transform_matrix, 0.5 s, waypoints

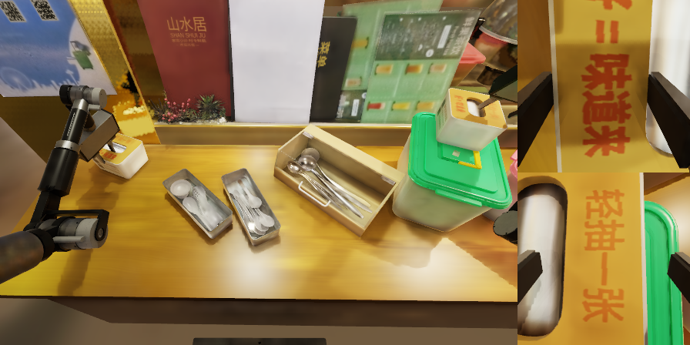R 715 -656 325, 52 -13 -85, -40 -91 -11, 70. L 763 547 98, 20 19 -96, 91 -39 11, 45. Base. Head 0 50. Camera 146 -1 734, 64 0 -77, 0 -100 0
right matrix: 0.755 -0.401 0.518 0.715 -0.397 -0.909 -0.125 -0.656 0.521 -0.111 -0.846 0.325; gripper: 0.070
left matrix: 0.355 0.914 0.195 0.763 0.900 -0.391 0.193 0.547 0.253 0.107 -0.962 0.098; gripper: 0.045
base: 0.000 0.000 0.000
head: 0.000 0.868

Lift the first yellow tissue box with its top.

right matrix: 0.754 -0.399 0.522 0.714 -0.397 -0.910 -0.122 -0.654 0.523 -0.115 -0.844 0.338
left matrix: 0.359 0.915 0.183 0.754 0.901 -0.391 0.186 0.545 0.242 0.098 -0.965 0.109; gripper: 0.000
base: 0.000 0.000 -0.001
